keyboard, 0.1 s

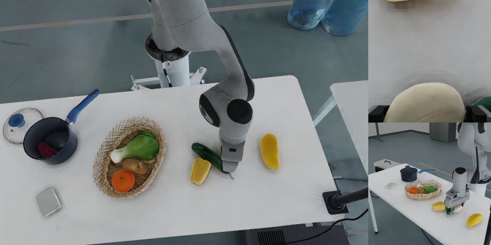R 119 853 318, 0 100 0, -11 0 -99, 77. Camera 895, -5 89 45, 100 5 0

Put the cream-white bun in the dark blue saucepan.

> f3
